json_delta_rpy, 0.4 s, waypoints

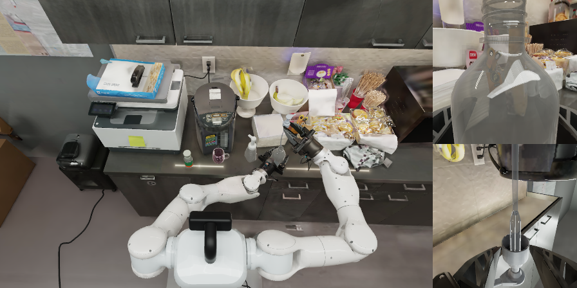R 522 -315 345, 63 72 29, -75 66 1, 29. L 538 -338 91, 74 -67 0, -67 -74 0, 63. Camera -174 -25 1209, 57 2 -82, 2 -100 -1

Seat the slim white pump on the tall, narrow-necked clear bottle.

{"right": {"position": {"x": -14.0, "y": -15.7, "z": -123.6}, "rotation": {"roll": 2.6, "pitch": -4.8, "yaw": 0.0}, "grip": 0.17}, "left": {"grip": 0.44}}
